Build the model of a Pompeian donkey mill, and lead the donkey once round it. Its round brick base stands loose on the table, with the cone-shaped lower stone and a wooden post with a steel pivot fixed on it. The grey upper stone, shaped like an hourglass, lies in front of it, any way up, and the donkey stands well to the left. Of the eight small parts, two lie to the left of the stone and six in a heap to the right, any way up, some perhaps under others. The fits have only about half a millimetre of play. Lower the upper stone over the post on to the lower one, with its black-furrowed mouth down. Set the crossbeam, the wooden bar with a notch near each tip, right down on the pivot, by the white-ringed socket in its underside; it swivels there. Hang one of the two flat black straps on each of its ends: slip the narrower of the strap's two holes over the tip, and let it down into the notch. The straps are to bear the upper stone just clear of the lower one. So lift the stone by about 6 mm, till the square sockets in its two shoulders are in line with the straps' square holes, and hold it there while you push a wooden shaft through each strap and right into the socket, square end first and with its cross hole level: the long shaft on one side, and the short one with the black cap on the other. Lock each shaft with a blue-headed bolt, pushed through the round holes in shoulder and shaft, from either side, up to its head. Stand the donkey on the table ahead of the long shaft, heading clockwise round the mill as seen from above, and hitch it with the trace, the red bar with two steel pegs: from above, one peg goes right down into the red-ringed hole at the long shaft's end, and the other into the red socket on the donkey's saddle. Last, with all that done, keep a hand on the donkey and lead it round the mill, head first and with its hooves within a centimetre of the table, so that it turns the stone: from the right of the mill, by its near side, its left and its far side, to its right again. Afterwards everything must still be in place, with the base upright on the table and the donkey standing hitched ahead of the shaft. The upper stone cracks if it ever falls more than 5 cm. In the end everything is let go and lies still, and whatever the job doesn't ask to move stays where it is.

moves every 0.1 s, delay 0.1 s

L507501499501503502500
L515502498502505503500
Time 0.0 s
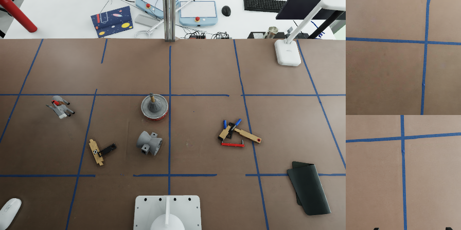C570 R703623298491600503600509497088 L280622314505600495600495504087

L534504495504511508500
L551506493506517512500
L572509490508524517500
L588510487509530521500
L600511486509533524500
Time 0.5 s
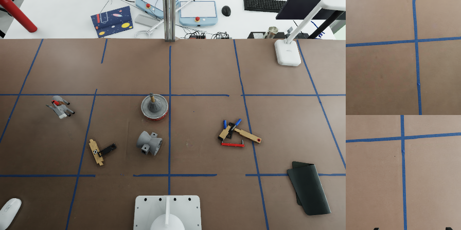C570 R703623298491600503600509497088 L291624313495600499599505491087

L607511485509535525500
L611511484507536522500
L613511484504536519500
L614511483501536513500
L615512483498536508500
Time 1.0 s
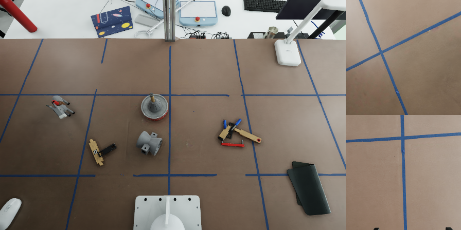C570 R703623298491600503600509497088 L323628308473595512586530458087

L614513482495536504500
L615513482494536501500
L615513482493537499500
L615513482493537499500
L615513482493537499500
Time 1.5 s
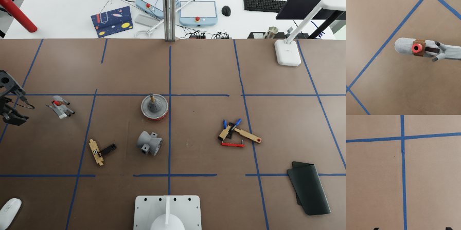C570 R703623298491600503600509497088 L357632304474595518562531428087

L615513482494537499500
L616513481494537498500
L616513481494537497500
L616513481492537492500
L616513481490537487500
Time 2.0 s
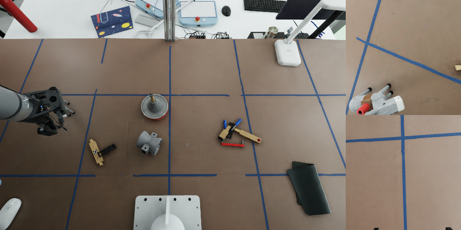C570 R703623298491600503600509497088 L391636299483597520530524408087

L617514480486538478500
L617514480483539471500
L618514479481539464500
L618512479480540460500
L609510482482537459500
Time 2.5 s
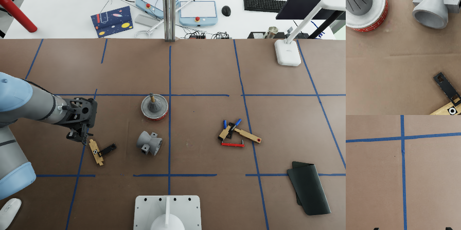C570 R703623298491600503600509497088 L427641293512599506495507400087

L600508483484534460500
L579505486488527467500
L561503489491521473500
L539501492495514482500
L523500496497508489500
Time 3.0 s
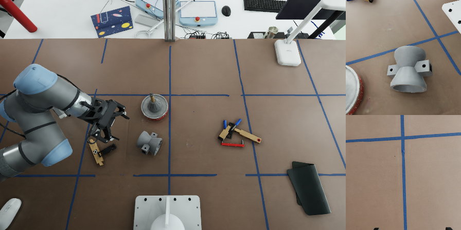C570 R703623298491600503600509497088 L455644288546587482465499406087

L512500498498504494500
L506499500499502497500
L503499500
L502499501
hold
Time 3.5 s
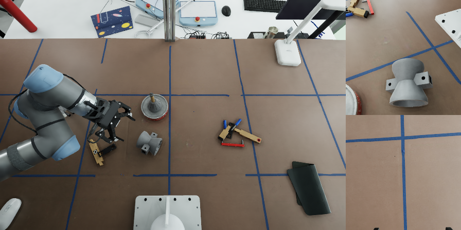C570 R703623298491600503600509497088 L459644287551583477459500409087

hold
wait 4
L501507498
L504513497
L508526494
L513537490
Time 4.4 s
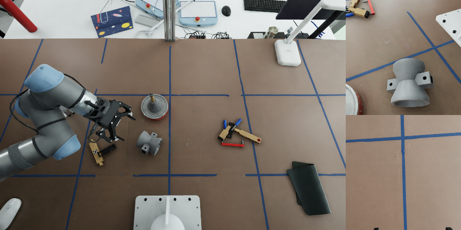C570 R703623298491600503600509497088 L460645287551583477460500409087

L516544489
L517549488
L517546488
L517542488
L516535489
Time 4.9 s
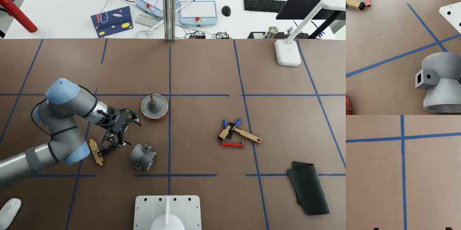C570 R703623298491600503600509497088 L464657285551583477460500409087

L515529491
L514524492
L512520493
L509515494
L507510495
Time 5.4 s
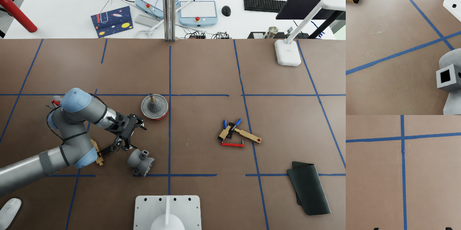C570 R703623298491600503600509497088 L468666283551583477460500409087

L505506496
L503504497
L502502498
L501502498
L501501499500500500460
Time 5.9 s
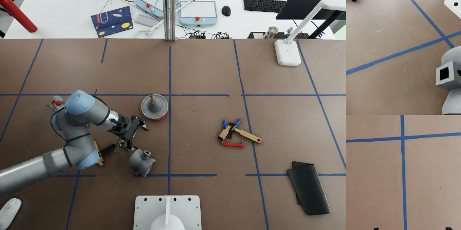C570 R703623298491600503600509497088 L469668282551583477460500409087

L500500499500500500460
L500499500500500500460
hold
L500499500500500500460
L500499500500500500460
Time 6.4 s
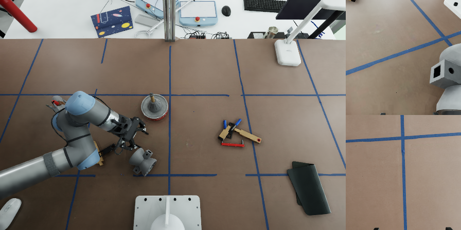C570 R703623298491600503600509497088 L470668281551583477459500409058

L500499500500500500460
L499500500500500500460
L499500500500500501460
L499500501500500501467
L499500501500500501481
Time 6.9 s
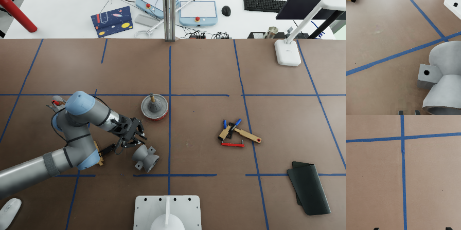C570 R703623298491600503600509497088 L470668281551583477459500409014

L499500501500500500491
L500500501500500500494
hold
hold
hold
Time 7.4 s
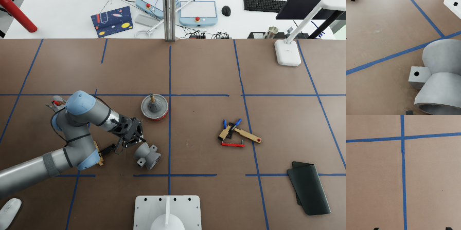C570 R703623298491600503600509497088 L470668281551583477459500409000

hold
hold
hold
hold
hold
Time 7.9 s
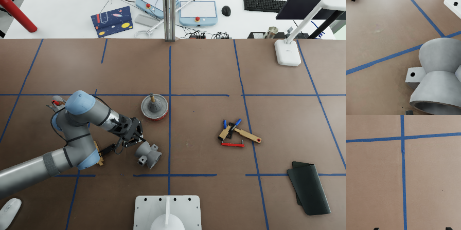C570 R703623298491600503600509497088 L470668282551583477459500409000

hold
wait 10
L498497500500500500540
L496494501500500500540
L491481498500503500540
L487469495500507500540
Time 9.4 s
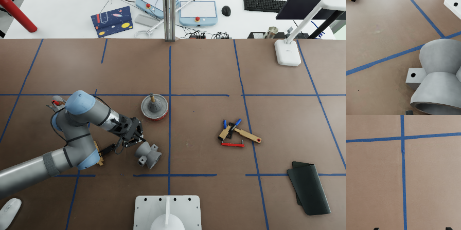C570 R703623298491600503600509497088 L469667281551583477459500409004

L484455487500513500540
L483445481500518500540
L485447479500518500540
L487453479500518500540
L491467484500513499540
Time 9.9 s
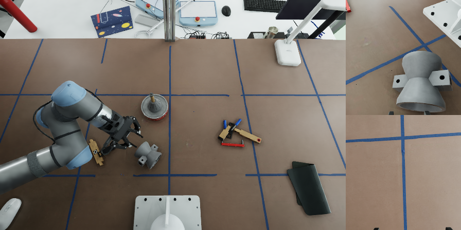C570 R703623298491600503600509497088 L465655278547583471448500415049

L494479490500508499533
L496488494500504499518
L498494497500502500509
L499497499500501500506
hold
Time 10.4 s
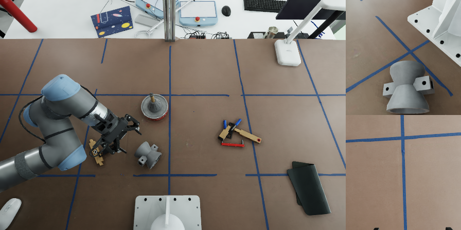C570 R703623298491600503600509497088 L464648274545583467440500420086

hold
hold
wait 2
L501508499
L503515498
L506529496
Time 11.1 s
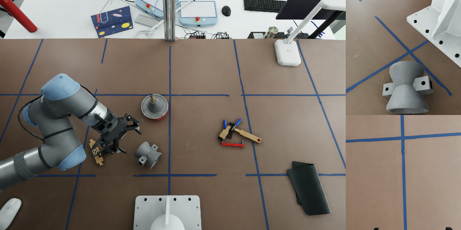C570 R703623298491600503600509497088 L464648274545583466440500420087

L509541494
L512544492
L513544491
L513538491
L513533490
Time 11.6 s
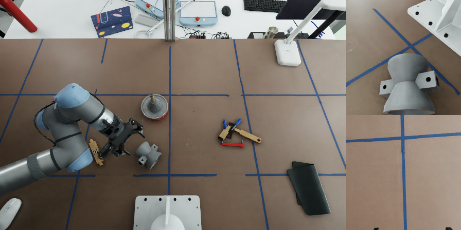C570 R703623298491600503600509497088 L466658273545583466440500420087

L512527491
L512523491
L509517493
L507512494
L505508496
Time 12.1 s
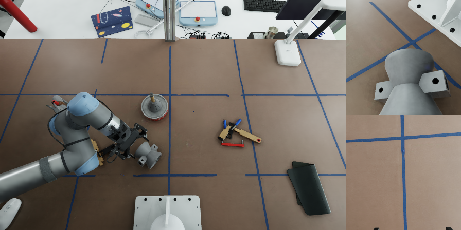C570 R703623298491600503600509497088 L469666271545583466440500420087

L503505497
L502503498
L502502498
L502501499500500500460
L501500499500500500460
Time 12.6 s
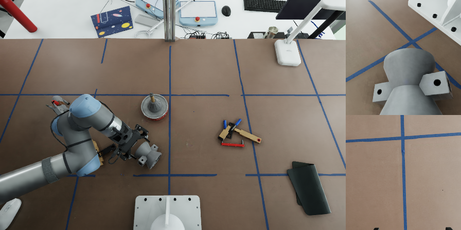C570 R703623298491600503600509497088 L470668270545583466440500420087

L501500500500500500460
hold
L500500500500500500460
L500500500500500500460
L499500500500500500460
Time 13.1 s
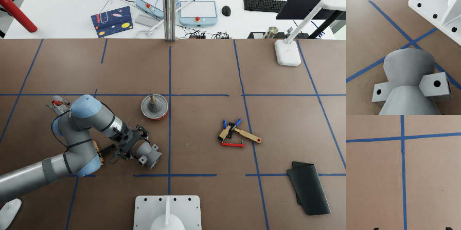C570 R703623298491600503600509497088 L470668270545583466440500420081

hold
L499495500
L500491500
L500480502501501500490
L500469503503501499490
L500455513510505498490
L501444522517509497490
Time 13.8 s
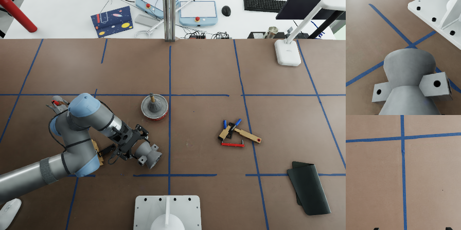C570 R703623298491600503600509497088 L470664270545583467440501420081

L503436537530516497490
L504430549540522496490
L505424558550528496490
L506419564558532497490
L507413565563534499490
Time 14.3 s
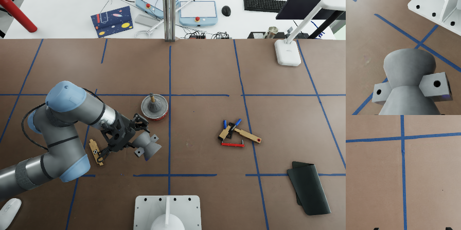C570 R703623298491600503600509497088 L472646281544589487427527437081

L508409564566536501490
L510410564567536506490
L512414562568535510490
L514429567567533516490
L516443572566530520490
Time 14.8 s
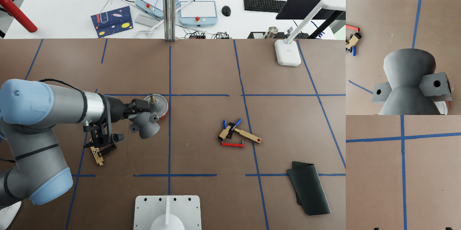C570 R703623298491600503600509497088 L475620300546584531413549496081

L519462572560526523490
L519477571555522524490
L516490560544516522490
L513496548534511518490
L509498532522506513490
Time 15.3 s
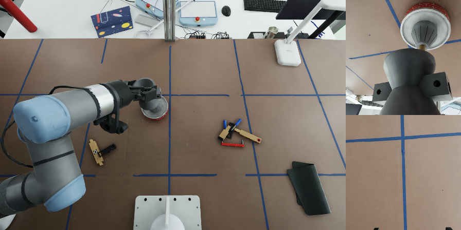C570 R703623298491600503600509497088 L480610321542564565411517542081

L506499519513503508490
L503499510507502504490
L502499505504501502490
L501499503
hold
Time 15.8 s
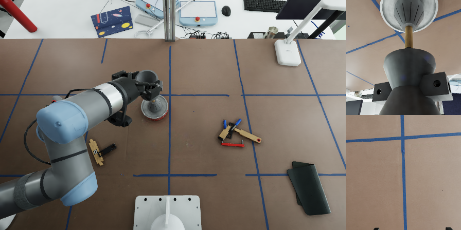C570 R703623298491600503600509497088 L481609327540557572412502547081

hold
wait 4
L500503499
L501505499
L501507499
L501508500
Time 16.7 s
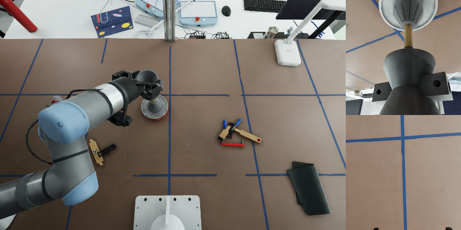C570 R703623298491600503600509497088 L482610328540556573412502547081

L501511500
L501514500
L500520500
L500525500
L500530500
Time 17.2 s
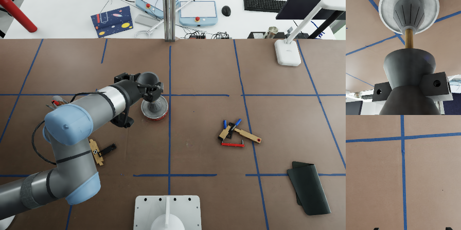C570 R703623298491600503600509497088 L482613328540556573412502547081

L500534500
L500537500
L500539500
L500540500
L500541500
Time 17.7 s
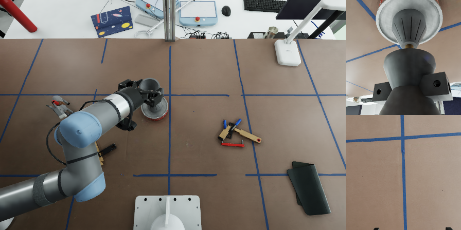C570 R703623298491600503600509497088 L482624328540556573412502547081

L500541500
L500541500
L500536500
L500530500
L500523500
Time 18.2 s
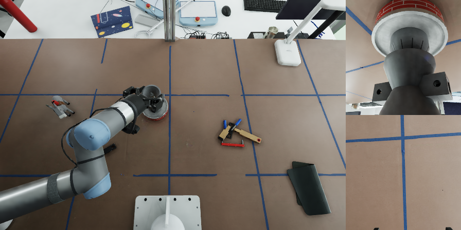C570 R703623298491600503600509497088 L482635328540556573412502547081

L500517500
L499511500
L499506500
L500503500
hold
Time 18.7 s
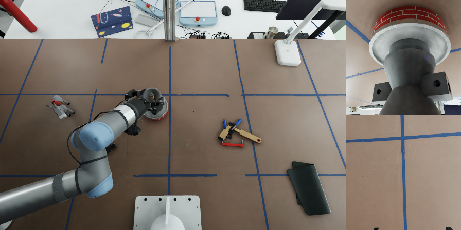C570 R703623298491600503600509497088 L482640328540556573412502547081

hold
hold
hold
L500500500500499499514
L499500499500499499507
L499500499500499499507
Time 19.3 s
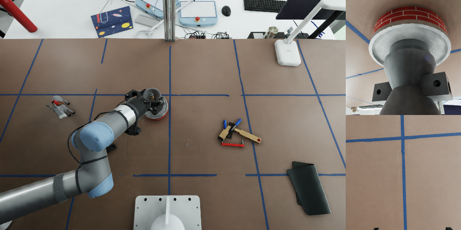C570 R703623298491600503600509497088 L482641328539556573412502547081

L500499499500500500507
L498493496500500500507
L496487494
L492474488
L489464482
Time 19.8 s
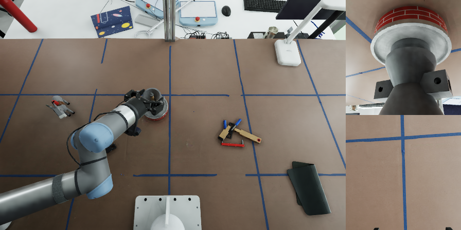C570 R703623298491600503600509497088 L482639327540556573411502546087

L481462474496501504460
L475464466493503508460
L464481457485505515460
L455498449479508521490
L444519443471511528460
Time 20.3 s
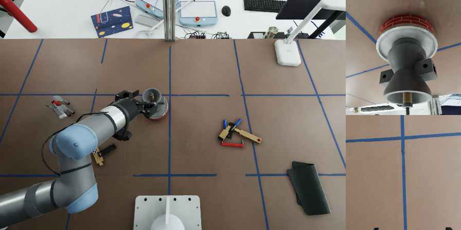C570 R703623298491600503600509497088 L476630318538562569412500548072

L435534438466514532473
L430545434461516534488
L427550432458518535490
L425552430456519534494
L425552430454520532500
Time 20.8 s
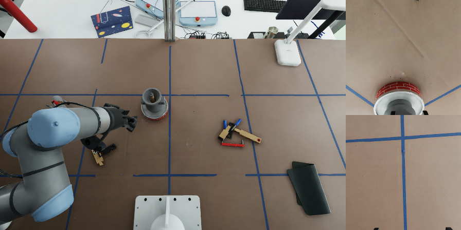C570 R703623298491600503600509497088 L458641300520591537422492562038

L430548434456519528500
L437543439459517524500
L449534452466513519500
L460526462473510514500
L474517476482507509500
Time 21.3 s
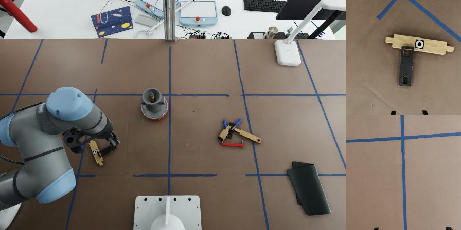C570 R703623298491600503600509497088 L438655281494600493437502578038

L484510486489504505500
L491505493494502503500
L496502498497501501500
L498500500
hold
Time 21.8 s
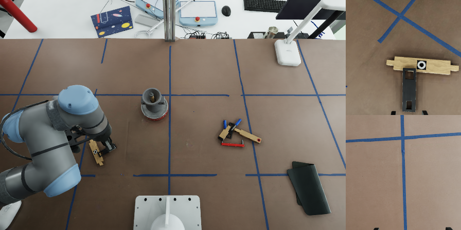C570 R703623298491600503600509497088 L433659276488597481440508580038

hold
hold
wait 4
L493506494
L487512488501501500500
L482522483502501501500
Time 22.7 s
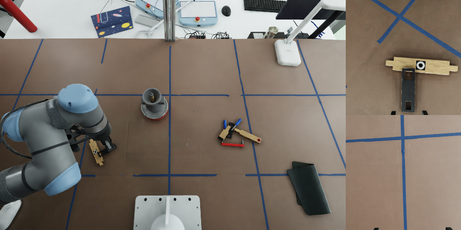C570 R703623298491600503600509497088 L433659276488597481440508580038

L479530479
L484532483
L488533488
L492528492
L496522495
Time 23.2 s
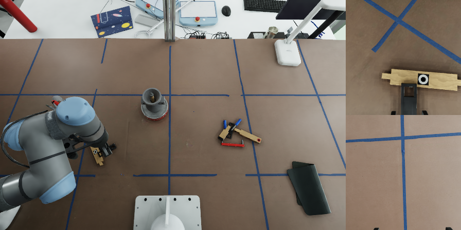C570 R703623298491600503600509497088 L428666272487598482441507580038

L498514497
L499509498
L499505498
L499503498
L499502498500501500462
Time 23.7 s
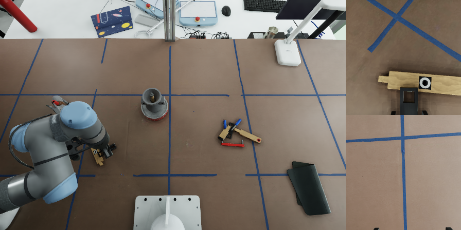C570 R703623298491600503600509497088 L427671271487598482441507580038

L499501499500501500462
L499501499500500500462
hold
L500501499500500500470
L500501499500500500476
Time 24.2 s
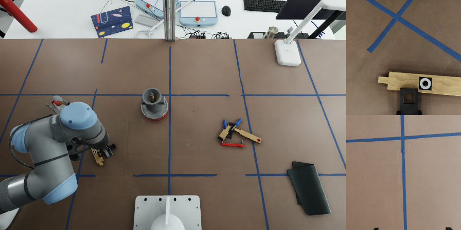C570 R703623298491600503600509497088 L427671271487598483441507581024

L500501499500500500476
L500500499500500500476
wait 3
L500495499
L500489499
L504480503502501498490
L508473508504502496490
L515477516509505492490
L521484523512506489490
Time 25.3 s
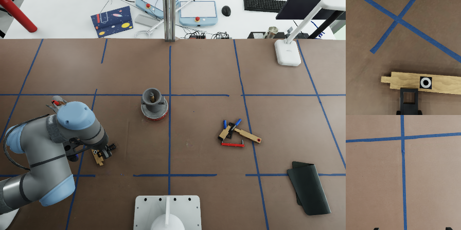C570 R703623298491600503600509497088 L428668271488598484442506581024

L523498524513507488490
L523510524513507488490
L518518517510505491490
L511522511506503495490
L506520506503502497490
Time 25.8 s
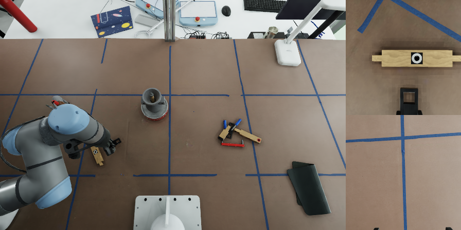C570 R703623298491600503600509497088 L434668277498600497448502586024

L503516503
L502510502
L502506502
L502503501
L502501501
